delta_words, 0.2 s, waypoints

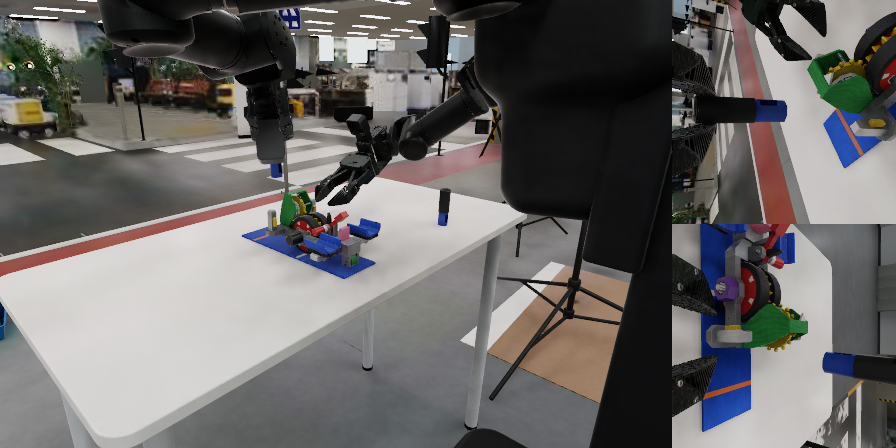R -29 320 1048, -61 45 -65, -73 0 69, 41. L -136 154 985, -7 54 84, -99 5 -11, 27. Camera 403, 0 34 94, 100 0 0

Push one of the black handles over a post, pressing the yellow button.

R left 1 up 1 near 1 tipaway 0 close 1 L right 36 away 13 tipaway 1 cw 2 tipleft 1 close 27
